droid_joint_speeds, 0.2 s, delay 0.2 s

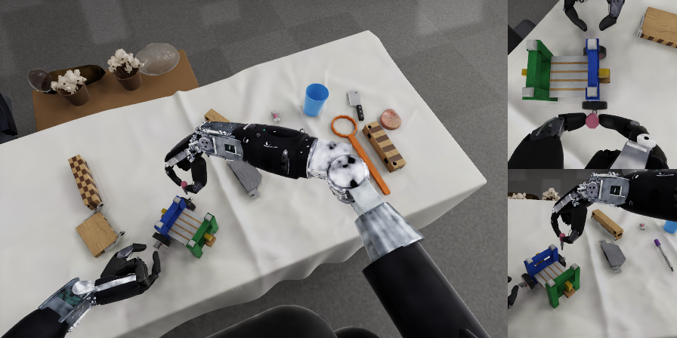R joints -92 -18 87 -43 -34 -5 36, 448 19 105, -30 34 -89, 79 61 -3, 13, tips 27 24 141, 16 59 139, 2 26 75, -14 30 76, -32 34 79. L joints -52 65 -75 -94 -116 18 41, 358 134 50, 61 -72 -34, -77 -64 -3, 21, tips -15 26 140, -5 71 136, 6 33 70, 22 35 69, 39 39 69. Camera 125 -7 764, 41 -18 -89, -39 -92 1

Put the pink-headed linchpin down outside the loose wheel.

[-0.01, -0.01, -0.02, -0.01, -0.02, 0.01, 0.02, 1.00, 0.000, 0.000, 0.000, 0.000, 0.000, 0.000, 0.000, 0.000, 0.000, 0.000, 0.000, 0.000, 0.000, 0.000, 0.000, 0.00, 0.00, 0.00, 0.00, 0.00, 0.00, 0.00, 0.75, 0.000, 0.000, 0.000, 0.000, 0.000, 0.000, 0.000, 0.000, 0.000, 0.000, 0.000, 0.000, 0.000, 0.000, 0.000]
